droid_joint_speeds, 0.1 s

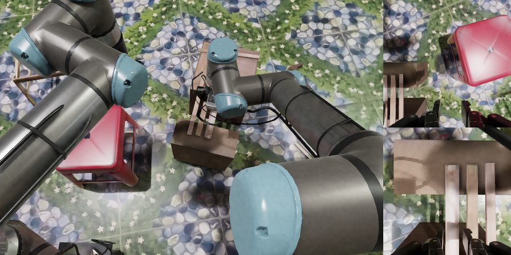R joints 99 -66 106 -130 -90 22, 543 -86 291, 0 0 -100, 22 98 0, 32. L joints 61 -88 97 -99 -90 -17, 503 178 523, 0 1 -100, 22 98 1, 34. Camera 124 -25 1156, 36 2 -93, 3 -100 -1

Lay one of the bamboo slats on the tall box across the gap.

[0.00, 0.00, 0.00, 0.00, 0.00, 0.00, 0.64, 0.00, 0.00, 0.00, 0.00, 0.00, 0.00, 0.61]
